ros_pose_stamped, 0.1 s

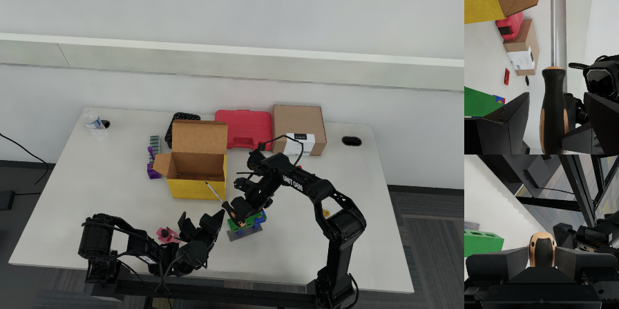R 187 -54 271, -48 50 -72, -53 48 70, 32. L 186 7 276, 88 -45 -16, 10 -15 98, 46. Camera -138 -41 1136, 55 3 -84, 9 -100 2
right_pose: {position: {x: 0.1866, y: -0.0540, z: 0.2714}, orientation: {x: 0.366, y: -0.851, z: -0.353, w: 0.133}}
right_gripper: {position: 0.0322}
left_pose: {position: {x: 0.1863, y: 0.0069, z: 0.2758}, orientation: {x: 0.667, y: 0.369, z: 0.363, w: 0.536}}
left_gripper: {position: 0.0462}

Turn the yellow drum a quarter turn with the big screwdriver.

right_pose: {position: {x: 0.1865, y: -0.0541, z: 0.2711}, orientation: {x: 0.366, y: -0.851, z: -0.353, w: 0.134}}
right_gripper: {position: 0.0000}
left_pose: {position: {x: 0.1830, y: 0.0090, z: 0.2758}, orientation: {x: 0.668, y: 0.371, z: 0.361, w: 0.535}}
left_gripper: {position: 0.0474}
